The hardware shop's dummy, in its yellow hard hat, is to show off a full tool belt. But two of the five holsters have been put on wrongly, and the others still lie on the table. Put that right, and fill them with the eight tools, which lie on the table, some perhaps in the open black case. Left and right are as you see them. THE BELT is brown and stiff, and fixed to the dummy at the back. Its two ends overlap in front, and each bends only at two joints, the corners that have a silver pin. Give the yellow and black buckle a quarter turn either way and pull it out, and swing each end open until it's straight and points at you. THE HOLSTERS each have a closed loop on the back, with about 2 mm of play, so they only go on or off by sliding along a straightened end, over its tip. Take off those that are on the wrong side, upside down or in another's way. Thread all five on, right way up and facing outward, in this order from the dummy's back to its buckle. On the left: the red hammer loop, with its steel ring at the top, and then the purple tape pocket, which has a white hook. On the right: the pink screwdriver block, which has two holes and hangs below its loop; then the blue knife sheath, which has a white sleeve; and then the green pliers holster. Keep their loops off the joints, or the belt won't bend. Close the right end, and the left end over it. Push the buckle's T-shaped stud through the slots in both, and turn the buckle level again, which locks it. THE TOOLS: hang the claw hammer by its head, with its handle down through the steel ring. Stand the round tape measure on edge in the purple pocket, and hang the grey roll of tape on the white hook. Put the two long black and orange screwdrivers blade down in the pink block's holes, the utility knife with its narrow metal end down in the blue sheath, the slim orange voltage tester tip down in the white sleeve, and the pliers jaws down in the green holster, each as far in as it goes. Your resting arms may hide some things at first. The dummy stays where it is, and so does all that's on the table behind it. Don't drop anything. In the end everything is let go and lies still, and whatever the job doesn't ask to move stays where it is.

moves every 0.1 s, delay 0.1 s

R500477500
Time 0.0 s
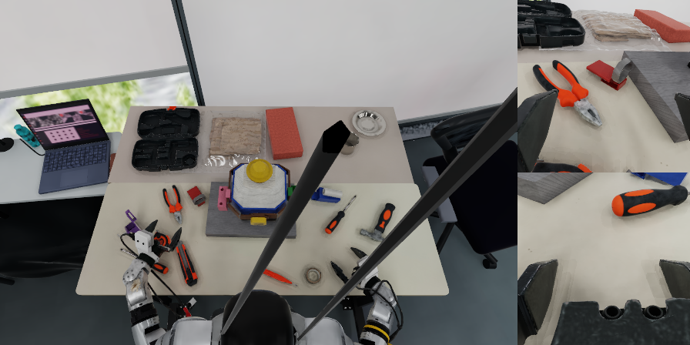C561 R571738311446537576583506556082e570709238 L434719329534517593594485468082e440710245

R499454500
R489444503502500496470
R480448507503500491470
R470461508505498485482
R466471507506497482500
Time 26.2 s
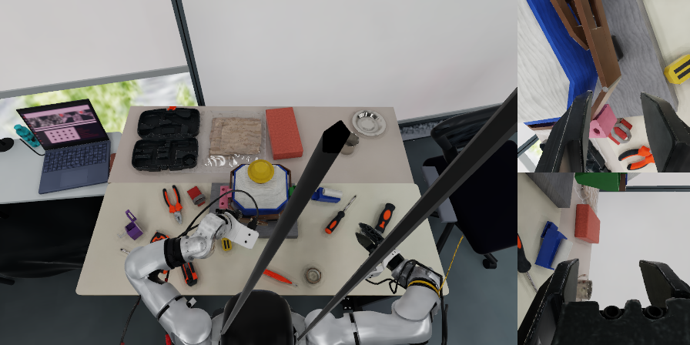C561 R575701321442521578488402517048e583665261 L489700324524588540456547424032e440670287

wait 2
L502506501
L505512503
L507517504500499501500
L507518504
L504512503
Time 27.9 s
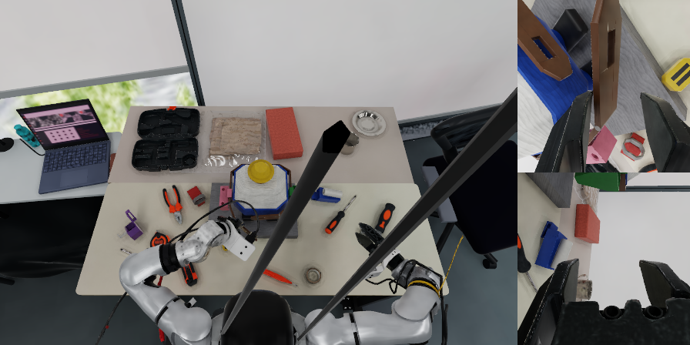C561 R575701321442521578488402517048e583665261 L490706320531588536438548437032e436673282

L491503475497520500500
L491502480497517500500
L492501486498513499500
L492501491498510499500
L492502493497508499500
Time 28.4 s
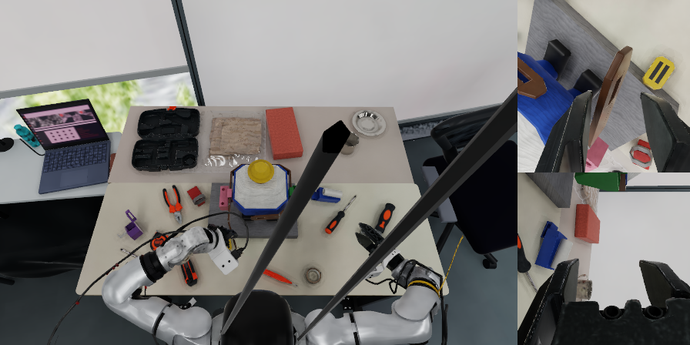C561 R575701321442521578488402517048e583665261 L485706313538588527425547454032e430671273

L493502494497507499500
L493502494497506499500
L492502494497505500500
L492502495497505500500
L495502495497503499500
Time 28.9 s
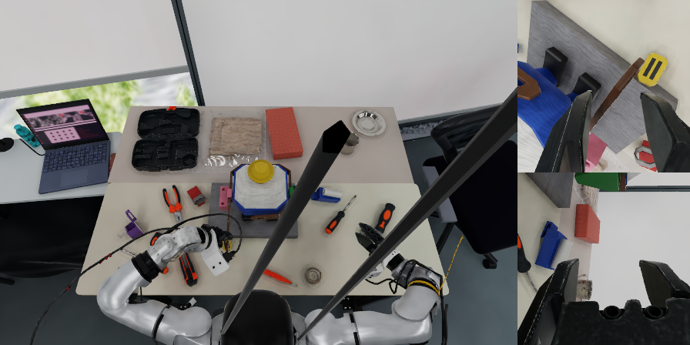C561 R575701321442521578488402517048e583665261 L482706312541588523421547462032e429670271

L496502496
L496502496497499501500
L496502497497499501500
L496503497497499501500
L496503497497499501500
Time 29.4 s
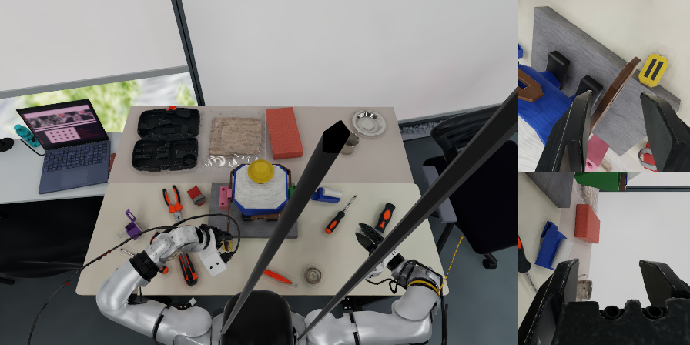C561 R575701321442521578488402517048e583665261 L482706311543588522420548464032e429670270

L497503497
L497503498
L497503498
L497503498
L497503498
L497503498
L497502498
L497502498
L497503498
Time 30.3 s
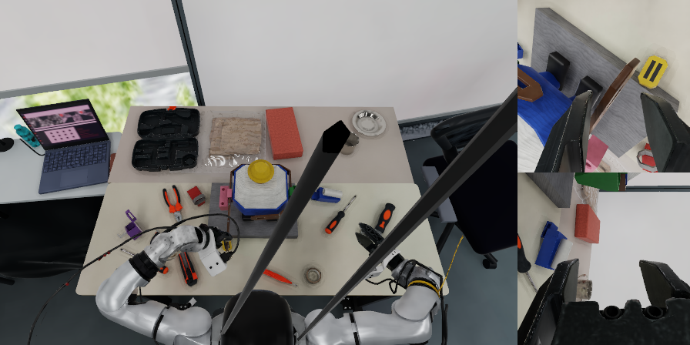C561 R575701321442521578488402517048e583665260 L482705311544587521421549463032e429670270

L497503498
R485500502496501497482 L494494496
R471500504492502494482 L491486494
R459498507490502494491 L489480493
R467500506492500496500 L492485496
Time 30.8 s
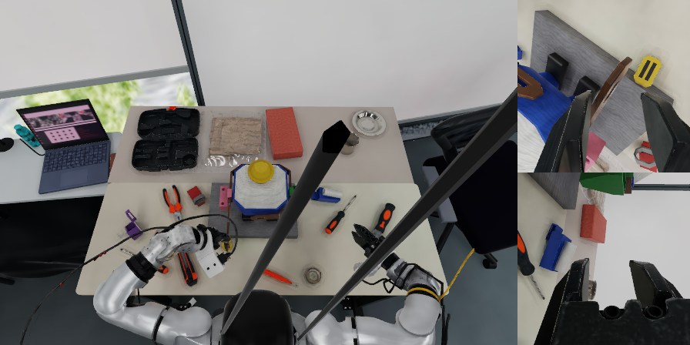C561 R570701321445528578483404523031e583664255 L480703309542589520420546463032e428668268

R467499506492500496500 L499490499
R464499506491501495500 L506494500502502497500
R457497507490502494500 L506495501502501497500
R468497505493501496500 L506496501502501497500
R469497504493501496500 L507496501502501497500
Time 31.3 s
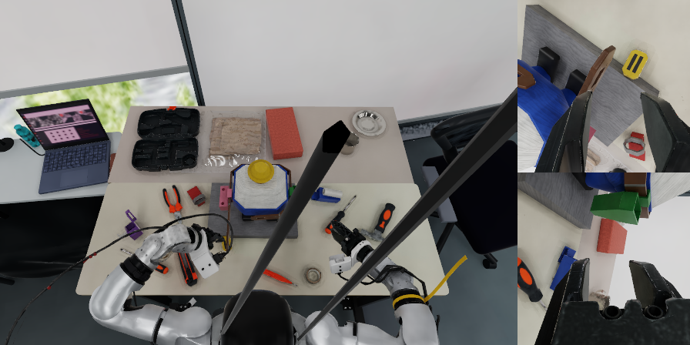C561 R555702323449544574476410537031e583663250 L477701308539590520419543460032e428666266

R466497505491502494500 L506497501501501497500
R457497506489502493500 L504498501
R468498504492501495500 L502499501
R471499503492502495500
R468498504491503494500
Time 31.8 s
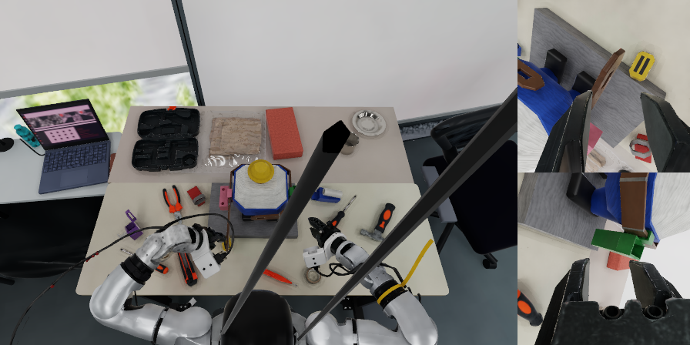C561 R541701325455558568469418549031e583662255 L479700309541589520420546462032e428666267

R462497504490503494500
R473498502493503495500
R480499503494504496500
R482498503495503496500
R481497503496502496500e490500527
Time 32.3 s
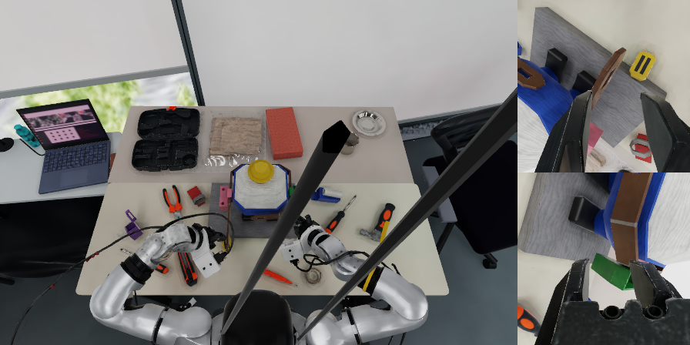C561 R528701325462569561464428559031e580660268 L479700309541589520420546462032e428667267

R485497504497502497500e491502522
R486494504499501498500
R488490505501500499500
R491494504500501499500
R492495503499501499500
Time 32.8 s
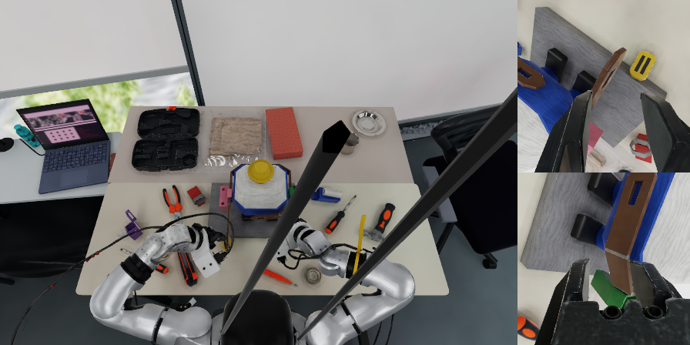C561 R521702326466575557462434565031e576659277 L479700309542589520420546462032e428667267

R491495503
R491495504500500498500
R493495504
R497495503
R499495502
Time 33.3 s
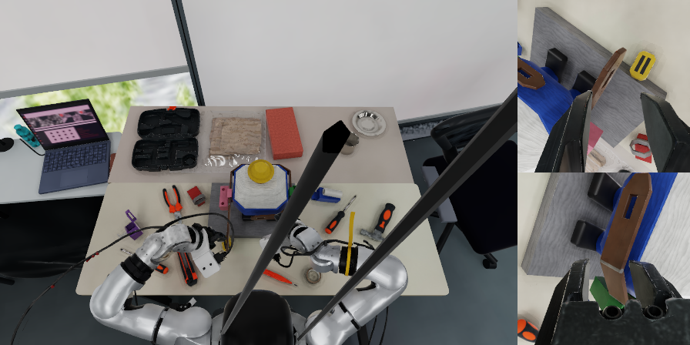C561 R518702326468577555461437567031e573658281 L479700309542589520420546462032e428667267

R498495502
R498495502
R498495502
R498496502
R499498501
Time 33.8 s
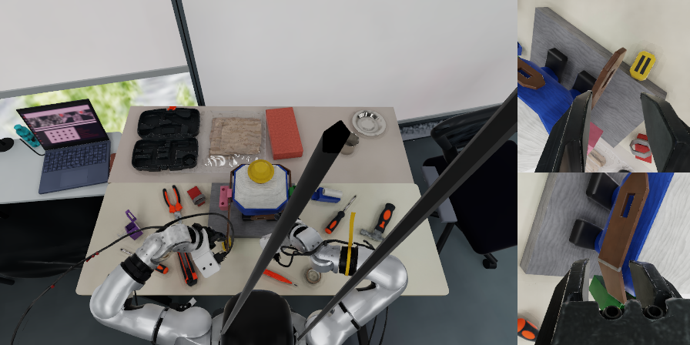C561 R518701326468577555461436566031e573658281 L479700309542589520420546462032e428667267

hold
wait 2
R498503505
R497507509
R497511511
R498513511
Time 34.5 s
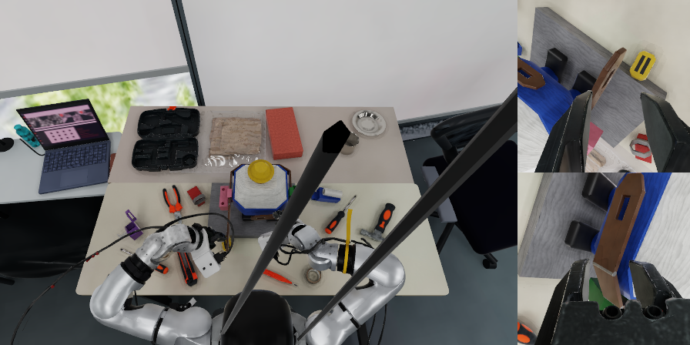C561 R517702328468577556461436566031e572658283 L479700309542589520420546462032e428667267

R499509507
R501505504
R502502502
R502501502
R500502494500494500500
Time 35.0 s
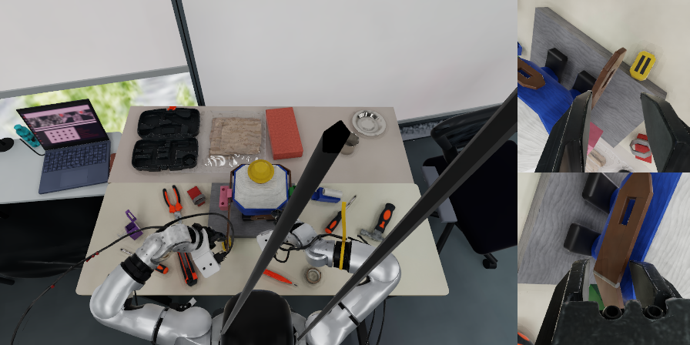C561 R516704330467577555460436566031e571660284 L479700309542589520420546462032e428667267

R499502487500487500500
R499503478500482499500
R498505472499478499500
R502506467498477498500
R505508463497475498500
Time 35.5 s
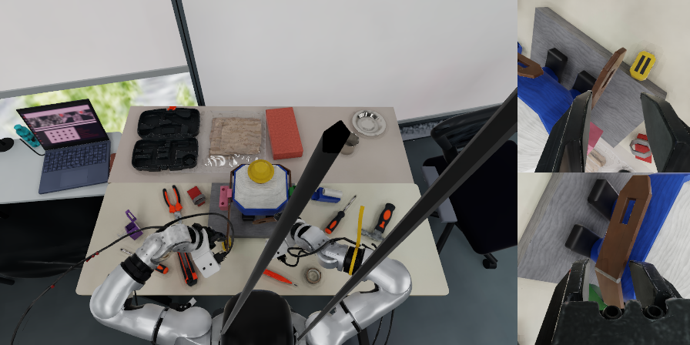C561 R518703326458574552451433556031e576660278 L479700309542589520420546462032e428667267

R510508466497477498500
R512505475498481499500
R512505480498484499500
R507504486497490500500
R507504491497492500500
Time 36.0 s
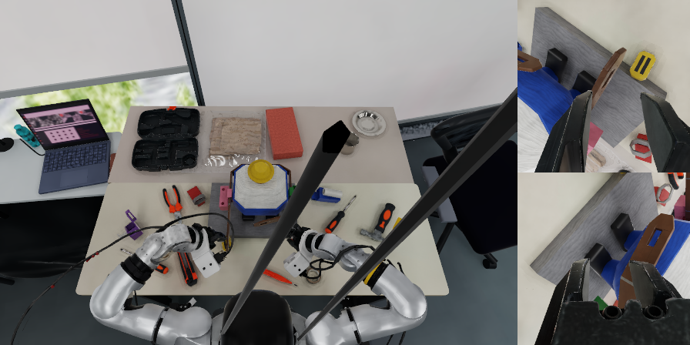C561 R523704315447576537436435541031e581661267 L479700309542589520420546462032e428667267

R508503493498493501500
R510503494498494500500
R508502495498495501500
R507502495498495501500
R508502495498495501500
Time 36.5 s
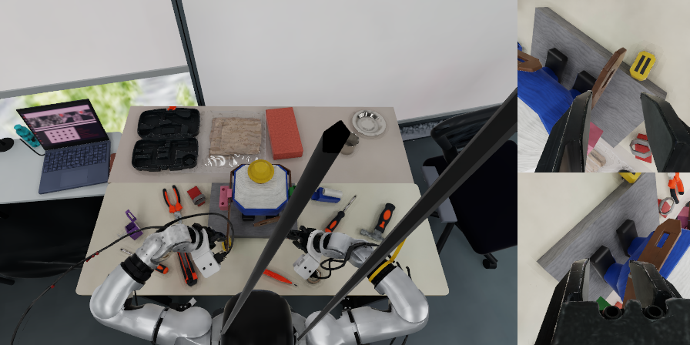C561 R527705314444576532432436535031e581661266 L479700309542589520420546462032e428667267

R508502495498495501500
R505502496498497501500
R502502496
R499501496
R499501497
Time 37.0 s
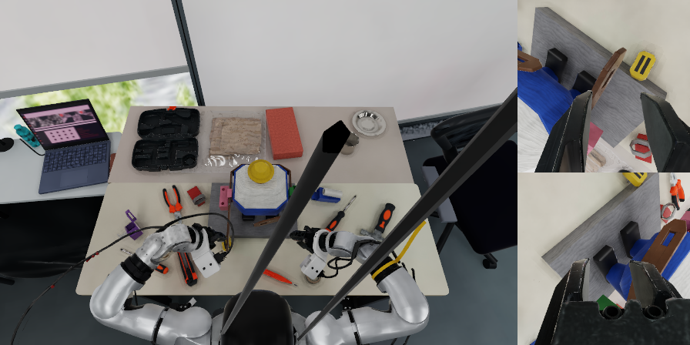C561 R529705313443577529430436531031e582662265 L479700309542589520420546462032e428667267

R499501497
R499501497
R499501497
R498500498
R498500498
hold
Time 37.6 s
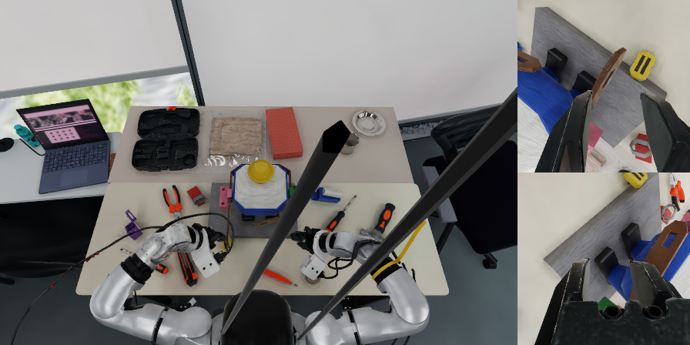C561 R529705313442577528430436532031e582662265 L479700309542589520420546462032e428667267

hold
hold
hold
R507489496
R514478491
R505471503498507497500
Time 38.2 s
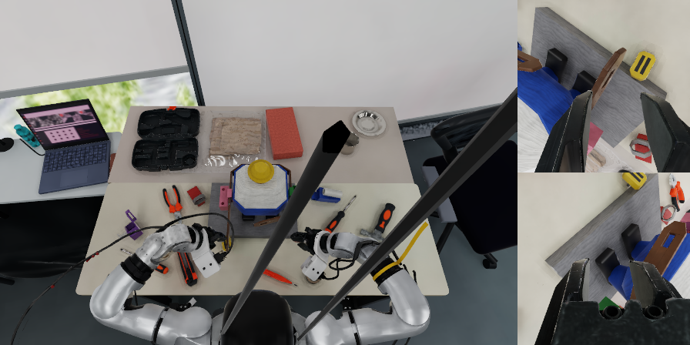C561 R531704312442577528431436533031e581661265 L479700309542589520420546462032e428667267

R490471516495512494500
R480479525493516492500
R481487524493516493500
R486493521495514494500
R491499518497512495500
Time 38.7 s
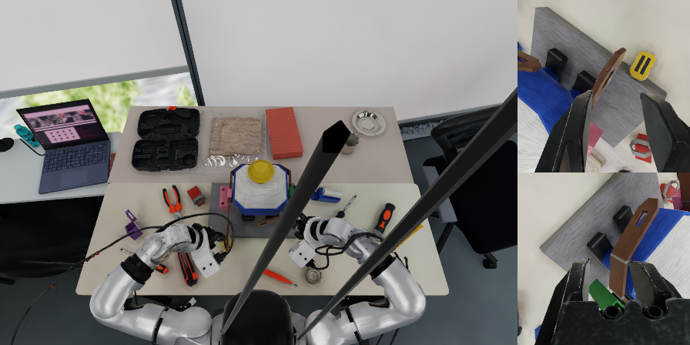C561 R526695318455584530431446548031e579659270 L479700309542589520420546462032e428667267

R494504515499509496500
R495505513500508497500
R496505511501506498500
R496504510501505498500
R496503509501504498500
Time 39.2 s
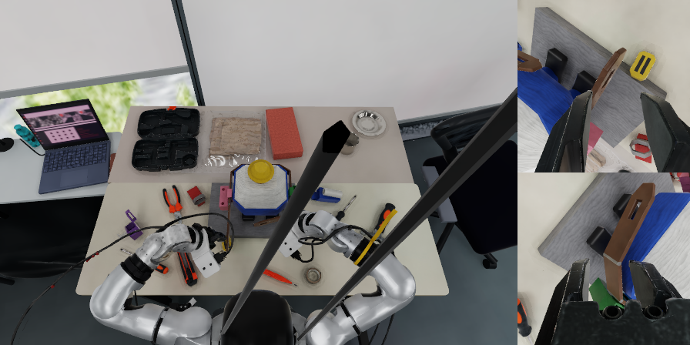C561 R523697323462587531436451559031e575657277 L479700309542589520420546462032e428667267

R497503509501504497500
R497503509501504498500
R498502509502503498500
R499500507502502499500
R500498505
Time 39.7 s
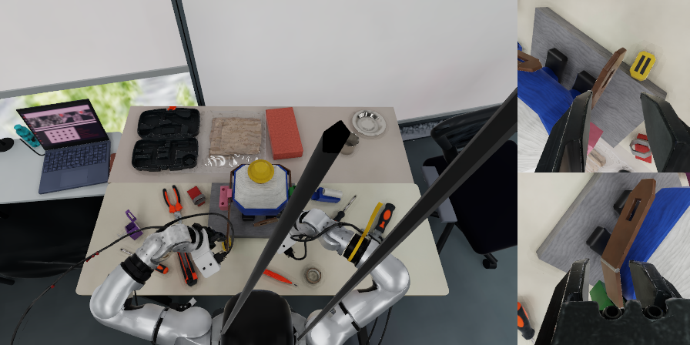C561 R521700324466589531437454562031e573657280 L479700309542589520420546462032e428667267

R501497504
R500497504
R500497504
R500497504
R500498503
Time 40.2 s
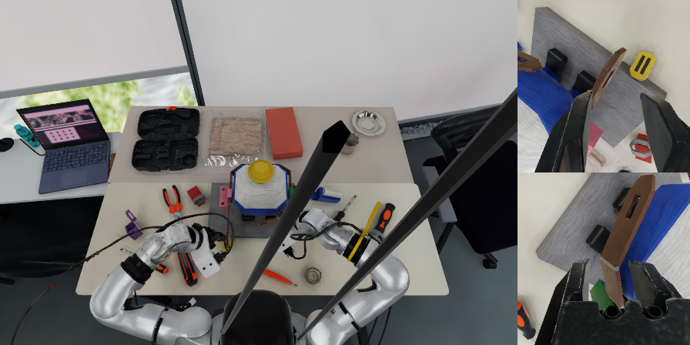C561 R521700325466589532438453563031e573657280 L479700309542589520420546462032e428667267

R500498502
R500498501
hold
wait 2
R497506503
R495512505
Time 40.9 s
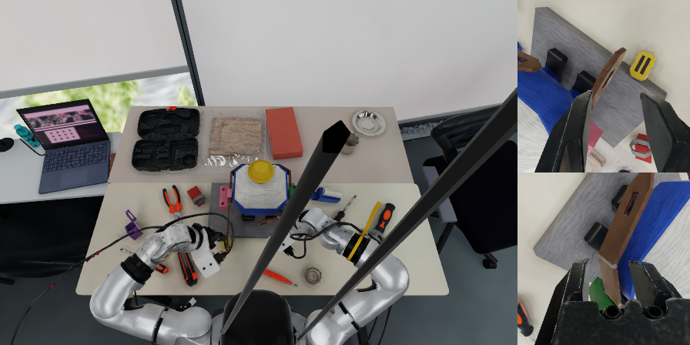C561 R521700326467588533438453562031e573657281 L479700309542589520420546462032e428667267

R495517507
R496519507500500499500
R499513505
R501507503
R502503501
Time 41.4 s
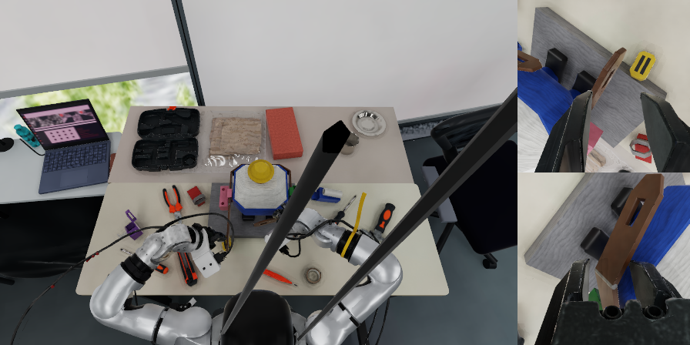C561 R518705328466588534436452561031e571658284 L479700309542589520420546462032e428667267

R501502500
R500503490499493499500
R498504481499486499500
R501505472499479499500
R503506467498477499500
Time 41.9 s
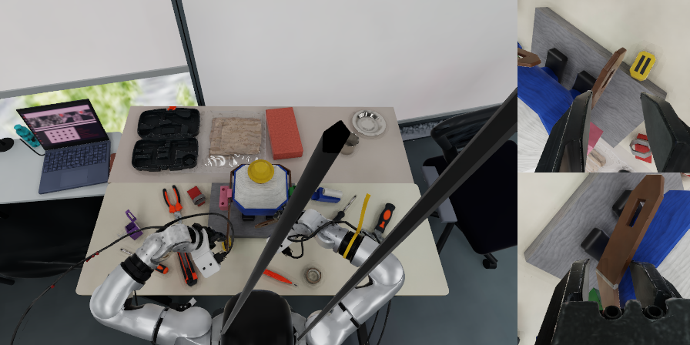C561 R519705326464587533433451556031e572659282 L479700309542589520420546462032e428667267

R508506466498477498500
R512506470498480498500
R513505475498483498500
R509505484497489499500
R509504490498492499500
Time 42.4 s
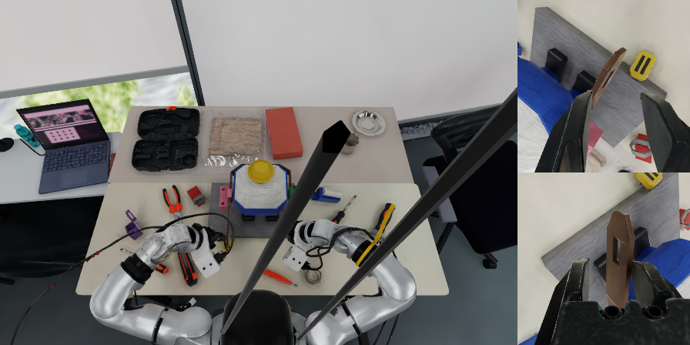C561 R523705315457588521419452534031e577660276 L479700309542589520420546462032e428667267

R511504493498493499500
R512504494498493499500
R511504494498494499500
R510504494498495500500
R510504494498495500500
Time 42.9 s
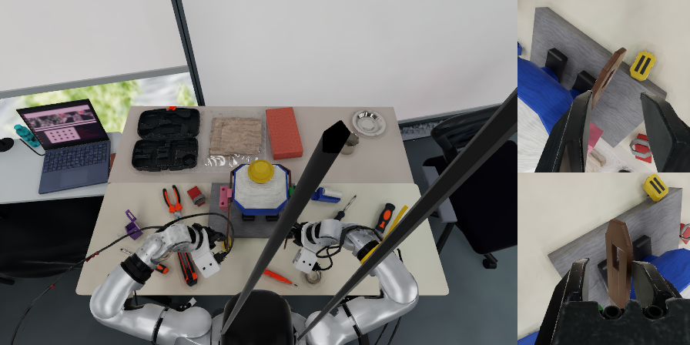C561 R527705314455588517416452526031e578660274 L479700309542589520420546462032e428667267

R510503495498495500500
R508503495498497499500
R505503496
R503503497
R503503497
